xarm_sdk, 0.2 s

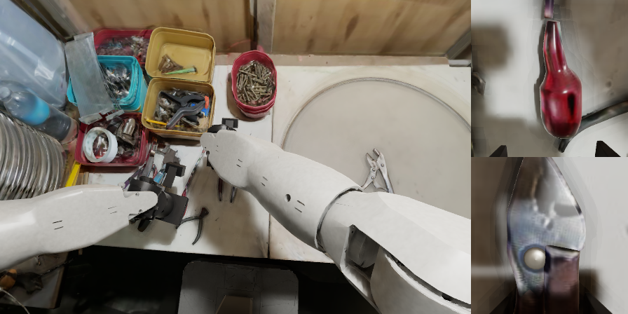R 507 31 13, 9 0 -100, -1 -100 -1, 40. L 355 164 64, 0 0 -100, -20 -98 0, 49. Base. Camera 297 -54 777, 28 9 -96, 8 -99 -7
right.set_servo_cartesian([507.1, 30.5, 13.2, -179.7, -5.3, -0.5])
right.set_gripper_position(377)
left.set_servo_cartesian([355.0, 163.5, 64.1, -180.0, -0.3, -11.7])
left.set_gripper_position(464)
base.move(0.0, 0.0, 0.0)

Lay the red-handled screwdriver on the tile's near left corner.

right.set_servo_cartesian([499.4, 27.7, 19.6, -180.5, -5.0, 0.2])
right.set_gripper_position(0)
left.set_servo_cartesian([355.0, 163.5, 64.1, -179.9, -0.3, -11.7])
left.set_gripper_position(471)
base.move(-0.1, 0.0, 0.0)
